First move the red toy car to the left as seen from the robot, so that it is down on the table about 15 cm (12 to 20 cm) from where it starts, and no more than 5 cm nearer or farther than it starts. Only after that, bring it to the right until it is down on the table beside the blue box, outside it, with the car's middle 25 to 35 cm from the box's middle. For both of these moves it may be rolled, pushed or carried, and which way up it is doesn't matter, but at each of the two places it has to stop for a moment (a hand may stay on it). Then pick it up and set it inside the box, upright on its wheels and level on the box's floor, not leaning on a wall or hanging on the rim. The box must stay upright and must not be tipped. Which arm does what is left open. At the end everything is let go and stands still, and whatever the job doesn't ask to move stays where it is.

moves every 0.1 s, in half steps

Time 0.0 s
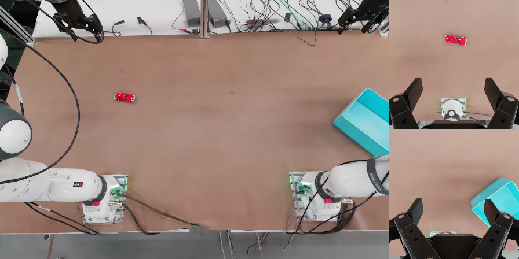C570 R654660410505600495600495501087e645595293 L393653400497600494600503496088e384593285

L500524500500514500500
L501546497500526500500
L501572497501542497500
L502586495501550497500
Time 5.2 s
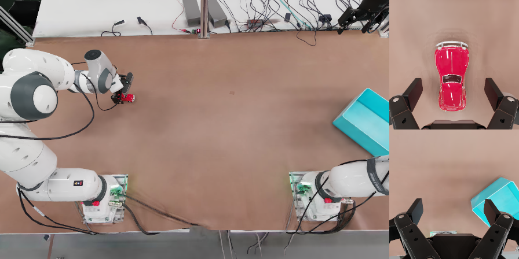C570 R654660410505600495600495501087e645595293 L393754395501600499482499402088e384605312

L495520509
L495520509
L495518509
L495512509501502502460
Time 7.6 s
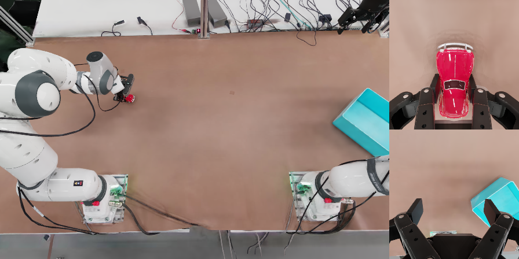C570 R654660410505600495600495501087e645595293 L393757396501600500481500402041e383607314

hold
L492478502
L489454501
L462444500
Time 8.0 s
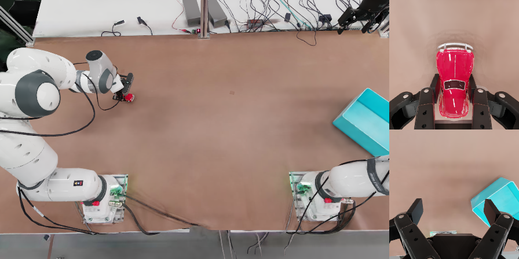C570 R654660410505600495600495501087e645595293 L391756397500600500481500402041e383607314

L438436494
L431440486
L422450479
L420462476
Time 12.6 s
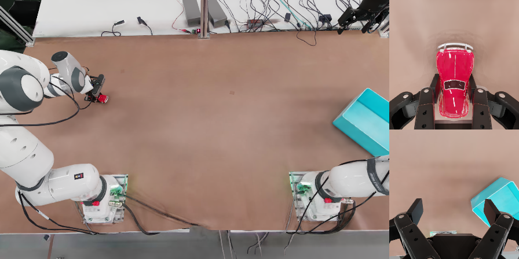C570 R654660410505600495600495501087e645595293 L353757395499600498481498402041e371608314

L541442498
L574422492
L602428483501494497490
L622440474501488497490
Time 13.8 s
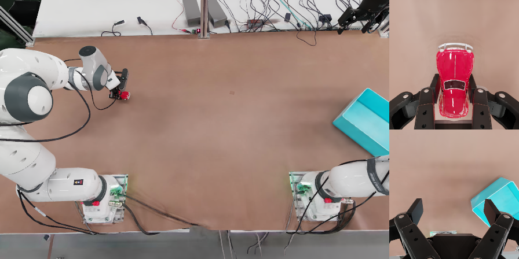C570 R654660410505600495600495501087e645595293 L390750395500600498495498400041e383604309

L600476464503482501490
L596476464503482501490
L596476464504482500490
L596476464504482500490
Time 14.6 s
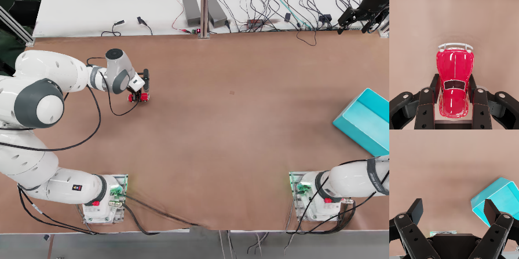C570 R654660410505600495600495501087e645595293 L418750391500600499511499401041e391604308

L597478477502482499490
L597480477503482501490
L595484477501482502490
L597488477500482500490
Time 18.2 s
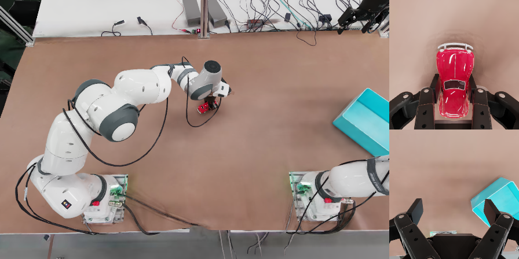C570 R654660410505600495600495501087e645595293 L515757380499600500552500415041e432633316

L516508488
L514516487
L514516487
L513516485
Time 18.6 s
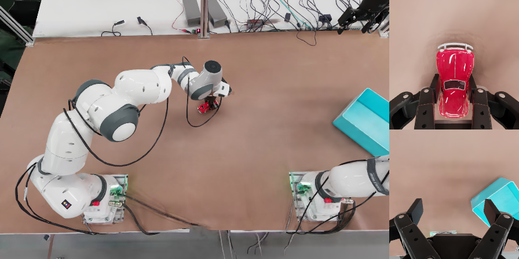C570 R654660410505600495600495501087e645595293 L515757381499600500552500415041e432633316

L511514486
L510514484
L510514484
L510516484
L510516484
L510514484
L510514484
L510516484
L510514484
L510514484
L510514484
L510514484
L510514484
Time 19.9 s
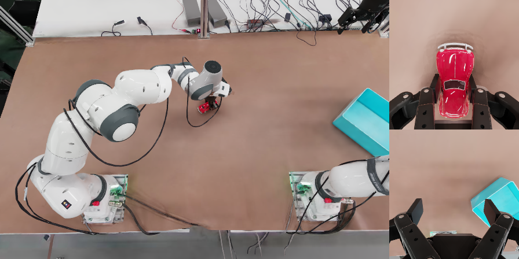C570 R654660410505600495600495501087e645595293 L515757381500600500553500415041e432633316

L508514485
L508514483
R478510495500504500500 L508514483498498501540
R456522492500510500500 L508512483498498501540
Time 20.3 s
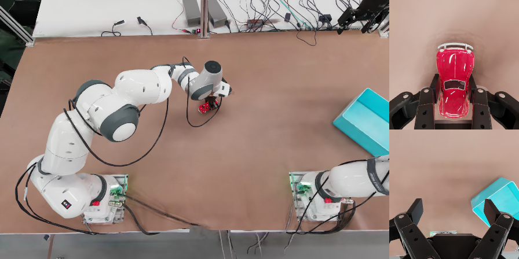C570 R653660410505600495600495500087e645595293 L515758381500600500553500415045e432633316

R431534486500514500500 L508508483498498501540
R416542482503518501500 L508502485500498500539
R419542478503518501500 L510492489499498498527
R418540472503518501500 L512466492501498497514
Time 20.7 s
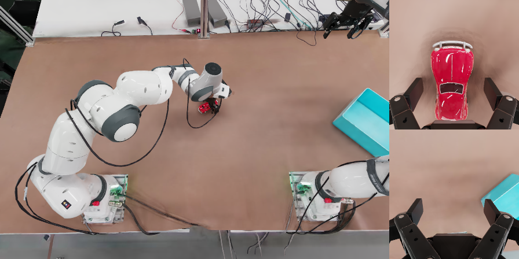C570 R642666409505600494600495493087e643595293 L515760380499600499553500415087e433634316

R419538468503520501500 L511446495
R419536465505520502500 L509430491
R417536464505520502500 L503408488
R417536464505522502500 L496392482
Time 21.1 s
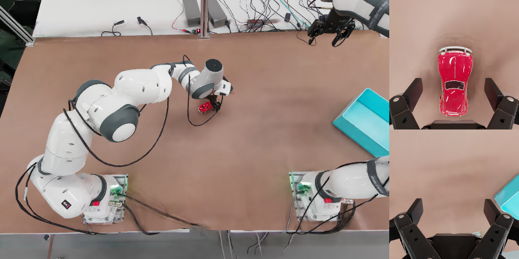C570 R630673407505600495599494484087e641595292 L517754382500600501553501415087e432632315

R417534464504522503500 L492384479
R417536464504522503500 L480384476
R415536465504520503500 L467388476
R418536466504520503500 L458396476
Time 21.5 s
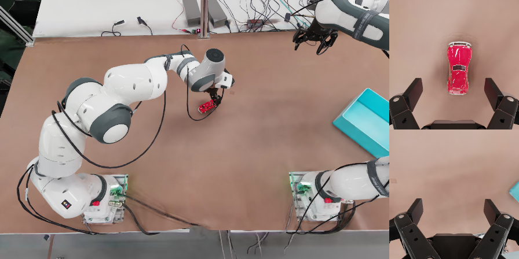C570 R617679404505600495597494475087e639594291 L515739384499600503554503416087e429625312

R416536467504520505500 L442404474493500499500
R414538467504522505500 L431408471493502499500
R417538468503522505500 L426414469492502497500
R415538469503522505500 L420418467492504497500
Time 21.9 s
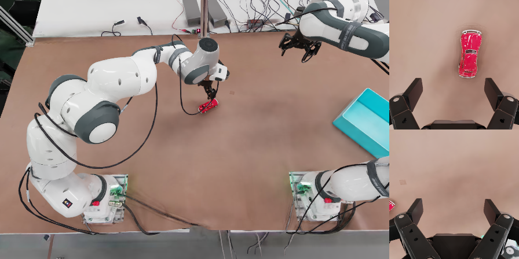C570 R605685401504600496594495467087e637594290 L507728386498600504555504416087e423618310

R414540472502522504500 L418422466491504495500
R415540474502522504500 L419426463491504495500
R412544477502522504500 L417426464491504495500
R411546480502522504500 L417426464491502495500
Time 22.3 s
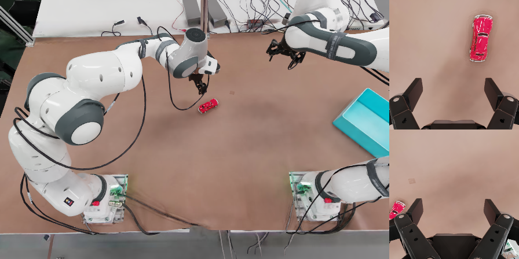C570 R592690397504600497590495458087e635595291 L496719388498600503555504416087e416611307

R414546481500522504500 L419428463491502495500
R414548481500522504500 L419428465491504495500
R414546481500522504500 L419428465493504494500
R416546480502520504500 L422430466493504494500
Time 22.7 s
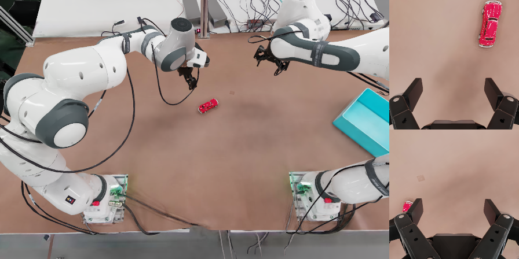C570 R579697394503600497586496449087e632596294 L484711390498600503555503416087e409605302

R414544481502520504500 L424432465493504494500
R414544481501522502500 L424434465493504494500
R416542482501522502500 L428436465493504494500
R415542484501520502500 L431440466493502494500
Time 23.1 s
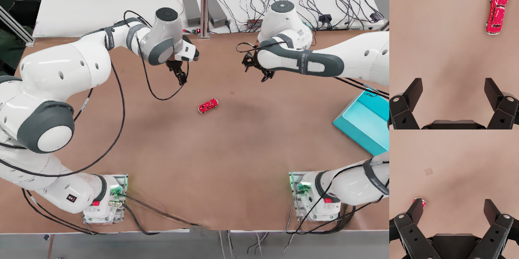C570 R567703391501600497581497441087e628598297 L473703391497600502554503416087e404601298

R413542490503520501500 L436442466495502494500
R415540493502520499500 L440446466495502494500
R414540496502520499500 L446450466495504494500
R413542499504520498500 L451454466495504494500
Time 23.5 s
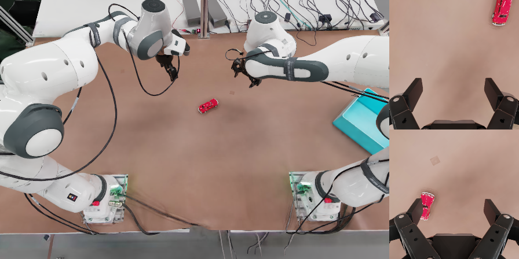C570 R554710387500600497575498434087e624601301 L464696392497600502555503416087e400598294

R416542500504520498500 L455456466495504494500
R416544500505520497500 L462460465495504494500
R416544500505518497500 L464462466495504494500
R418544499505518497500 L468466464494504492500
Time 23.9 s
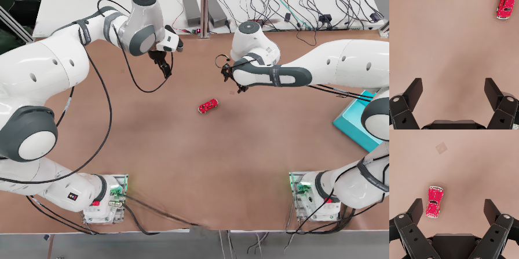C570 R542716384500600497568498427087e618604305 L458692393496600502555504416087e398597292

R416546500504518498500 L472468464494504492500
R416550500504520498500 L477472465494504492500
R424546503504518498500 L480474463494504492500
R427552504504518498500 L489480463495504494500
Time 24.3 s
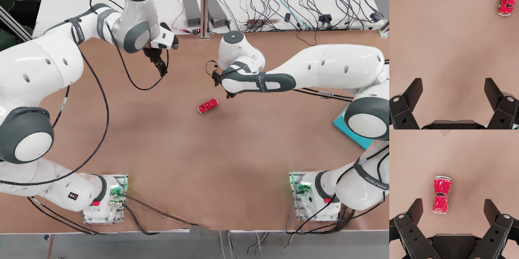C570 R530724382499600497561498421087e612609309 L455689394497600502555503416087e396596291

R427554504505518497500 L496484462495504494500
R443544507505514497500 L499486461495504494500
R451544508505512497500 L500488462495504494500
R459540512505512497500 L500486462495504494500
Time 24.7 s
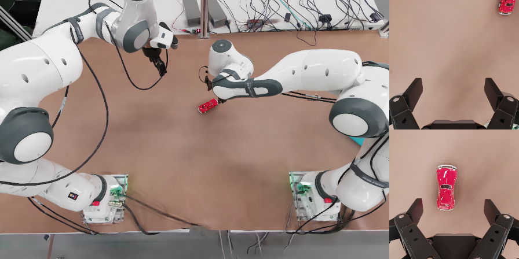C570 R521731380499600497556498417087e606615312 L454689393497600502555503416087e396596290

R467536513505510497500 L500486462495504494500
R472534515505508497500 L500486462495504494500
R477532513505506497500 L501486464497504493500
R483528515505504497500 L501486464497504493500
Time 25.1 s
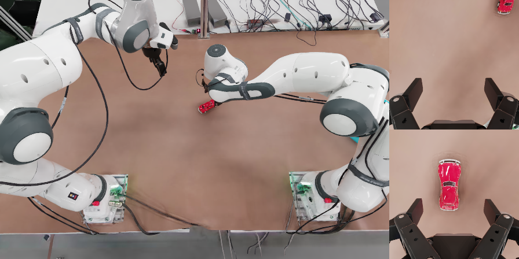C570 R517736379499600497553498415087e603618314 L454689393497600501554503416087e396596290

R486524513505502497500 L500488467497502493500
R489516514505502497500 L500490471497502493500
R491516513505502497500 L501492473497502495500
R493516514505502497500 L501494478497502495500
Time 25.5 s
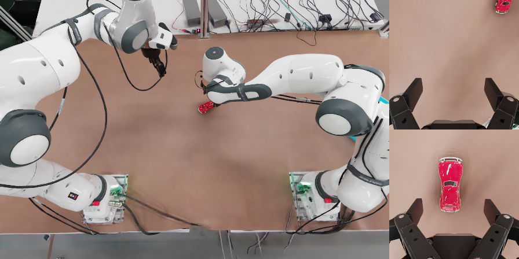C570 R516739379499600497553498415087e602620315 L454688391498600501554502416087e395595289

R493518514505502497500 L501494478497502495500
R495518513505502497500 L501492479497502495500
R495512513505502497500 L501492479497502495500
R495508513505502497500 L501492479497502495500
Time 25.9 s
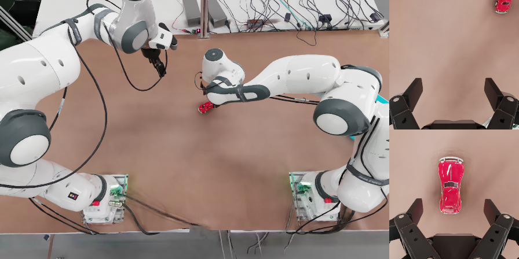C570 R516741379499600497553498415087e601621315 L454688391498600501554502416087e395595289

R495502513506502499500 L501492479497502495500
R497500512506502499500 L501492479497502495500
R497500512505502497500 L498492481
R501502511505502497500 L498494486
